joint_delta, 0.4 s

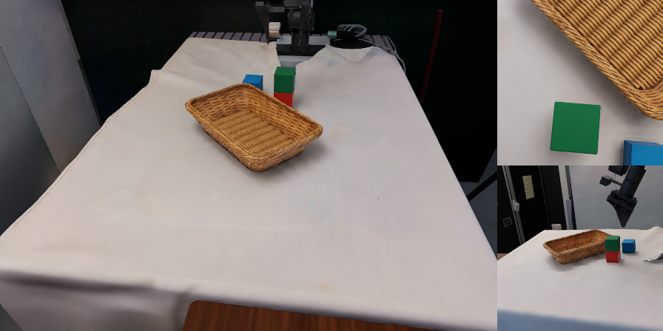R joints -8 84 71 -49 -5 -7, 318 -38 160, 47 1 -88, -1 -100 -2, 74. Camera 1209 17 453, -77 -14 -62, -15 99 -3

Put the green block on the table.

R534513485536537560499
